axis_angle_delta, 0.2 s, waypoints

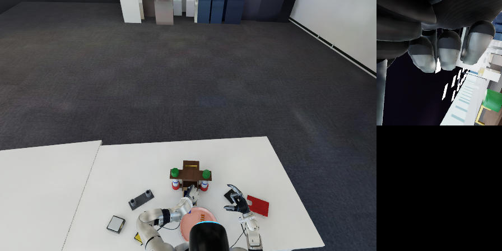R 252 -134 258, 20 98 5, -91 20 -35, 75, tips -23 -49 126, -21 -146 121, -1 -82 78, 13 -84 73, 29 -89 66. L 335 30 69, 23 20 -95, 67 -74 1, 17, tips 22 76 131, 19 105 130, 20 80 82, 32 83 75, 44 86 63. Camera -127 66 1125, 68 -3 -73, -1 -100 3

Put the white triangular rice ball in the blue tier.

right position: 0.0 0.0 0.0; rotation: 0.44 -0.90 -0.01 0.1; gripper: 7.7; thumb: 0.0 0.0 0.0; index: 0.0 0.1 0.0; middle: 0.0 0.0 0.0
left position: 0.0 0.1 -0.8; rotation: 0.96 0.14 -0.24 0.3; gripper: 0.0; thumb: 0.0 0.0 0.0; ring: 0.0 0.0 0.0
